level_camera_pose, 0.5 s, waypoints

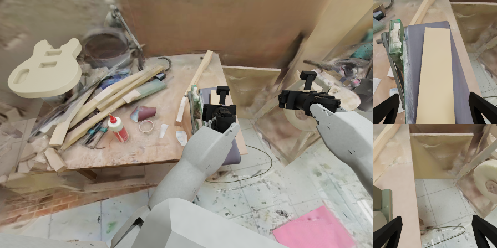R 419 572 486, 5 65 76, 100 1 -8, 78. L 130 619 460, 5 65 76, 100 1 -7, 79. Base. Head 24 58. Camera 968, 0 85 53, 100 0 0
R605643372505565576600501492078 L532655365505565576600501493079 B500500500 E500500

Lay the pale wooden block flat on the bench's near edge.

R604644371505565576600501493080 L534655364506565576600500493080
